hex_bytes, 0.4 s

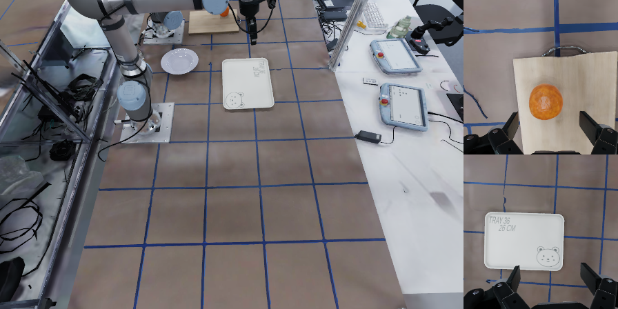R 70 641 891, 13 99 3, 11 1 -99, 82. L -69 875 1609, -1 100 -1, -2 -1 -100, 82. Camera 1003, -2 88 47, 100 2 0

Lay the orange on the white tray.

800800800800800800000804800803800800800000
